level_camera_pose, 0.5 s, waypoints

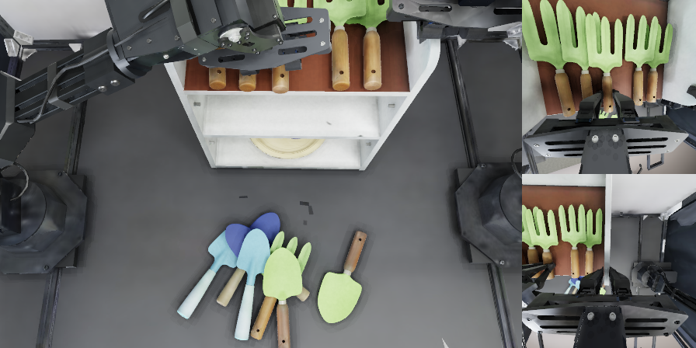R 192 395 303, 1 94 34, 100 0 -2, 11. L 14 450 304, 24 90 37, 97 -24 -4, 20. Camera 791, -2 95 31, 100 2 0
R548599326501594534600500498011 L504613326524590537597476496020

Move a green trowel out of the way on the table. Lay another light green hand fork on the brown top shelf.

R548599326501594534600500497000 L503613328523590538597477497000
